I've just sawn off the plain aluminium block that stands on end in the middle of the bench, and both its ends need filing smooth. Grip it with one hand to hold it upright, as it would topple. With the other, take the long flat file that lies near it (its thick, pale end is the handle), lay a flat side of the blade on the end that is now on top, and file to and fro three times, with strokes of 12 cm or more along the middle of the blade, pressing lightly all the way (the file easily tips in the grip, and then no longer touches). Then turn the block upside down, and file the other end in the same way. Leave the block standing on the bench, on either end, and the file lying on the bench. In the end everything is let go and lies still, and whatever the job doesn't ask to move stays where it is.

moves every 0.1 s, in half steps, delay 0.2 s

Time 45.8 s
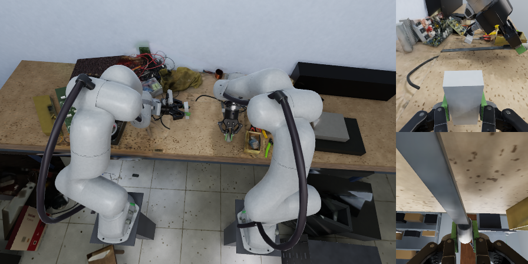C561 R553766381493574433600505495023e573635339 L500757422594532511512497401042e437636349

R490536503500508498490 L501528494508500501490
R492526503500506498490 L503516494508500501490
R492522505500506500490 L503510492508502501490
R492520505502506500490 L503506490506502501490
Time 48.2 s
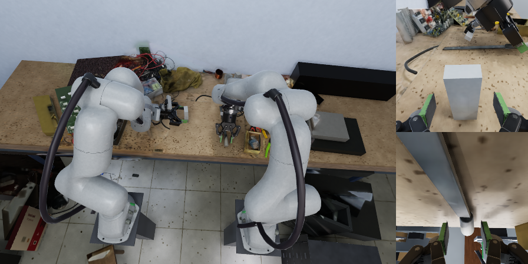C561 R551774382491574434600505492057e572639343 L496766422593534514514501401087e437639352

R509412511500498500509 L441436472498508498500e478456462
R509414513500500498517 L447434472498508498500e482458460
R512420517500500498509 L453436473496508498500
R513438513500500498517 L469446471494508501500
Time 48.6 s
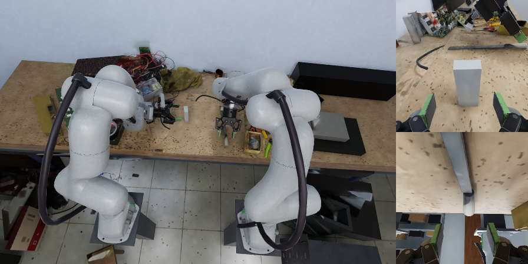C561 R550764384491574434600505492070e573636340 L487760422593533516516502401087e433635350

R513452509500498498509 L483458472492508501500
R514470500500498498509 L493470475492508501500
R514480497 L497480476492508501500
R513486493 L500486478492508501500
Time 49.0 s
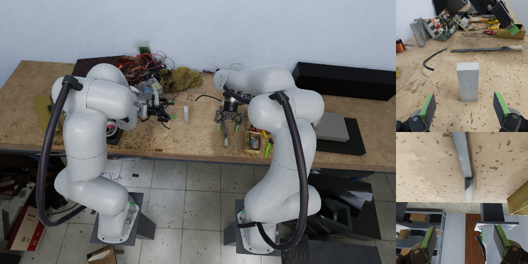C561 R550756387490575434599505492087e573633338 L482754421593533516516504401087e431631346

R513488493 L500488480492508501500
R513488493 L500488480492508501500
R513488493 L500488482492508501500
R513488493 L500488486494508501500
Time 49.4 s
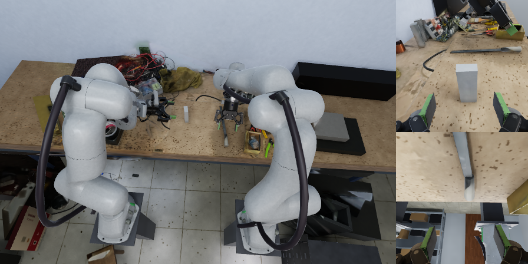C561 R550756388490575434599505492087e573633338 L482753420593533516516504401087e430631345

R512490495 L501490490496504500500
R510492495 L501494494
R508498495
R506502495
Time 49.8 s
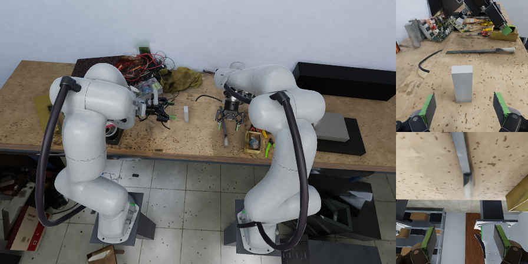C561 R551754387490574434599505491087e574633337 L482752419593533512513501401087e431630344

R503504494
R502504496
hold
hold
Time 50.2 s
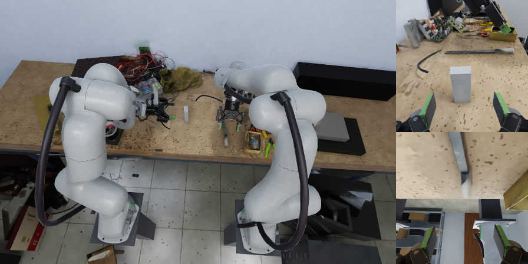C561 R552754387491574434600504492087e574632337 L482751418593534512512501401087e431630344

hold
hold
hold
hold
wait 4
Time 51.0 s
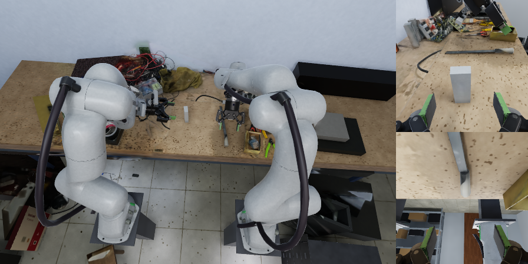C561 R552754387492574434600504492087e574632337 L482751418593534512512501401087e431630344

hold
hold
hold
hold
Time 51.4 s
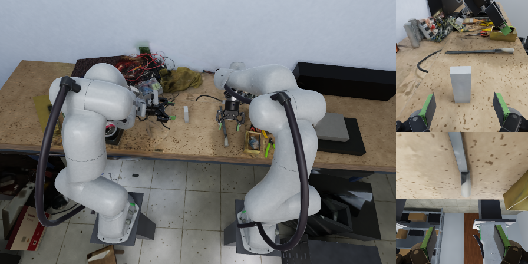C561 R552754387492575434600504492087e574632337 L482751418593534512512501401087e431630344

hold
hold
hold
hold
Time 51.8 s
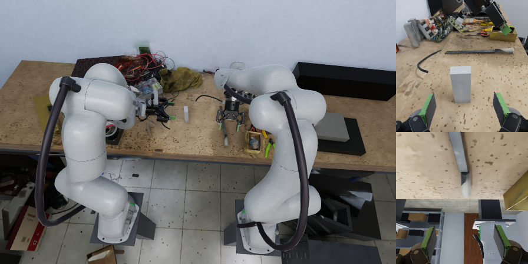C561 R552754387492575434600504492087e574632337 L482751418593534512512501401087e431630344

hold
hold
hold
hold
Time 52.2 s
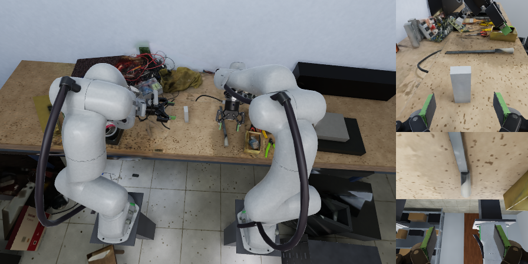C561 R552754387492575434600504492087e574632337 L482751418593534512513501401087e431630344

done
